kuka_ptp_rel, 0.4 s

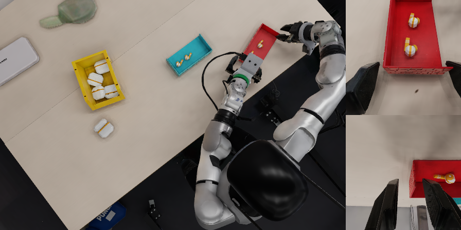R joints -31 -88 67 53 -97 3 -57, 219 -434 31, 53 15 -84, -26 96 1, 29. L joints -77 -32 -55 65 -35 27 -5, 218 -283 23, 22 -77 -60, -96 -28 1, 81. Camera 225 67 952, 4 -4 -100, -68 -74 0

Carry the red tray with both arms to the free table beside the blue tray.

R: PTP_REL {A1 5.32, A2 -8.39, A3 -0.24, A4 -5.87, A5 5.68, A6 1.78, A7 -2.34}
R: GRIP(30.1)
L: PTP_REL {A1 3.87, A2 8.20, A3 0.70, A4 -22.66, A5 -2.93, A6 13.89, A7 6.54}
L: GRIP(81.8)
